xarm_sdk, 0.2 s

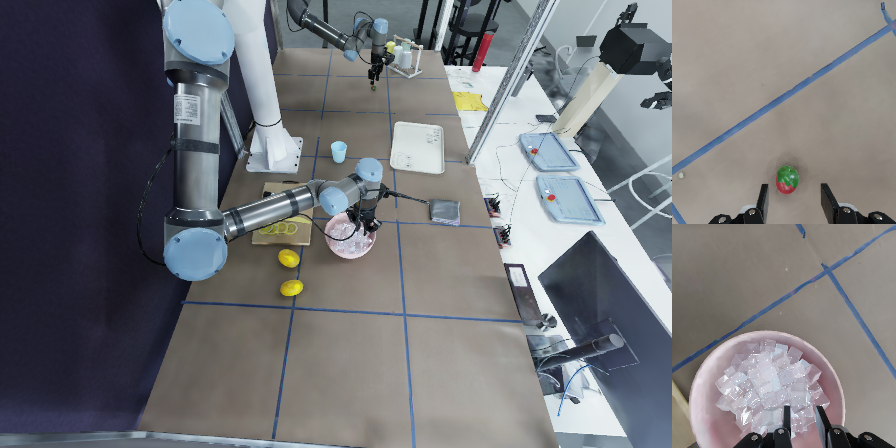R 437 -544 138, 0 0 -100, 85 -52 0, 29. L 516 621 65, -1 0 -100, -55 -83 0, 55. Camera 382 -1137 1019, -4 57 -82, 100 6 -1
right.set_servo_cartesian([437.0, -543.5, 138.0, -179.7, 0.1, 58.4])
right.set_gripper_position(279)
left.set_servo_cartesian([516.3, 621.2, 65.2, 179.9, 0.3, -33.4])
left.set_gripper_position(531)

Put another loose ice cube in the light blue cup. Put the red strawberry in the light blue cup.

right.set_servo_cartesian([436.7, -542.1, 117.9, -179.7, 0.0, 57.5])
right.set_gripper_position(276)
left.set_servo_cartesian([515.9, 628.6, 49.6, 179.9, 0.3, -44.7])
left.set_gripper_position(520)
